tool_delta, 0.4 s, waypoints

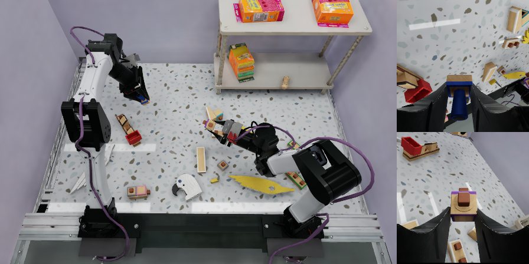R 55 812 483, -89 -1 45, 40 -46 79, 31. L -197 809 601, 48 87 11, 87 -49 6, 31. Camera 961, 0 87 49, 100 -1 0

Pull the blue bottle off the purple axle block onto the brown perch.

R498498498500499500469 L510418497539501465469
